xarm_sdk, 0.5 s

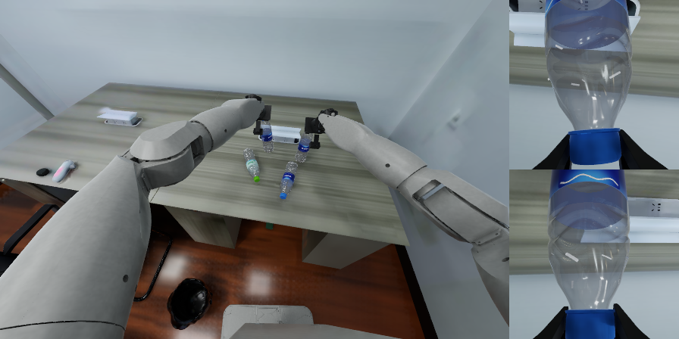R 867 -199 233, 69 3 -72, 3 100 7, 31. L 937 29 257, 68 -25 -69, 24 97 -11, 32. Base. Camera 157 62 766, 64 2 -77, 2 -100 -1
right.set_servo_cartesian([866.6, -199.1, 232.6, 174.8, 43.6, 174.9])
right.set_gripper_position(295)
left.set_servo_cartesian([936.7, 29.1, 256.9, -170.9, 45.8, 172.7])
left.set_gripper_position(300)
base.move(0.0, 0.0, 0.0)

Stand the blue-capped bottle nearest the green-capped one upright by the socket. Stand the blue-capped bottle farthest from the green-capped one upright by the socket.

right.set_servo_cartesian([873.4, -193.0, 226.4, 179.2, 44.5, 179.2])
right.set_gripper_position(0)
left.set_servo_cartesian([938.4, 30.1, 243.0, -179.3, 45.8, 162.3])
left.set_gripper_position(0)
base.move(-0.2, 0.1, 0.0)
